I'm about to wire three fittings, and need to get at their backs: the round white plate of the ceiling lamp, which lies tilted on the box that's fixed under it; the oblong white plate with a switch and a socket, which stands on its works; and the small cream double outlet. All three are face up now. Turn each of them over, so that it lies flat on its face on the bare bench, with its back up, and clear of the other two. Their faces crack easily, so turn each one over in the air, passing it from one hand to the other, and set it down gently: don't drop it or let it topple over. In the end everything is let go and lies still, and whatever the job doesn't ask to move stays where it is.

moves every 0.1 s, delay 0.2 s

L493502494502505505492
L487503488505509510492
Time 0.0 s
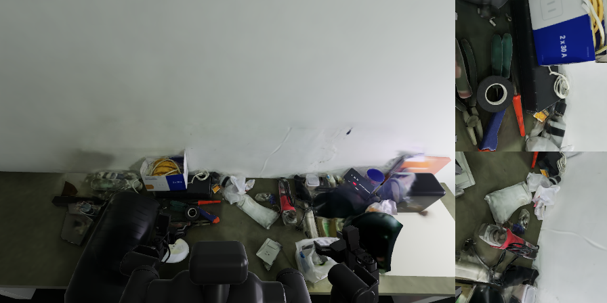C549 R604738343469557576593500537107e588756252 L444772372516558580598499482107e422765256

L483506481504510513486
L486507477504510512491
L487503475504510512487e463450460
L488504472503510513491e469447463
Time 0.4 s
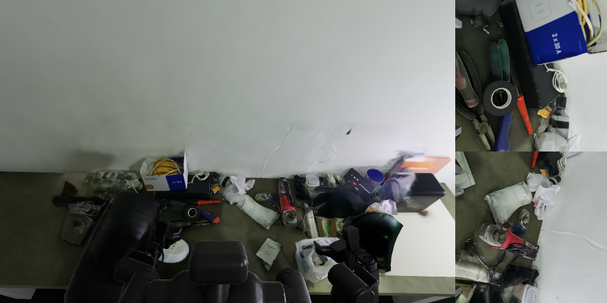C549 R604738343469557576593500537107e588756252 L440771368518553583595514470094e409754246

L488501472504509514486
L491501470504509513491
L492501469503508514486
L492502469503508514491
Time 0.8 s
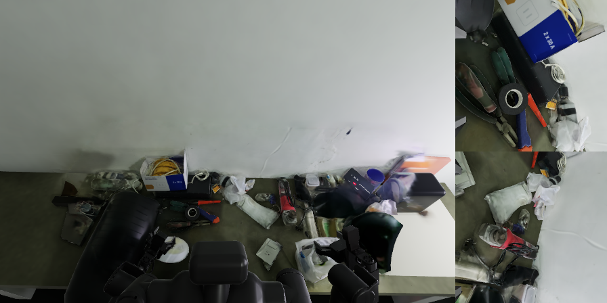C549 R604738343469557576593500537107e588756252 L435770358520548585585534460079e398734231

L495500470504508514487
L493501469503507515491
L494501470503506514494
L494502471503506514500
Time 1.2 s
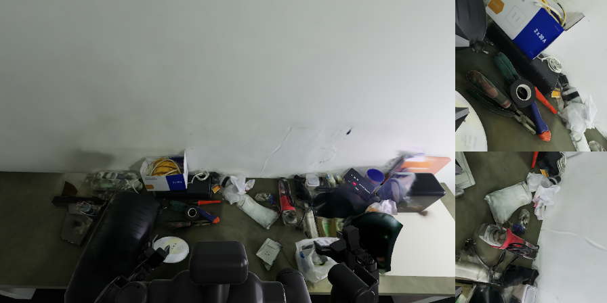C549 R604738343469557576593500537107e588756252 L432768347521545587571554455064e396715221

L496504473503506515500
L496505474503506516500
L498507476503506515500
L498509478502505515500
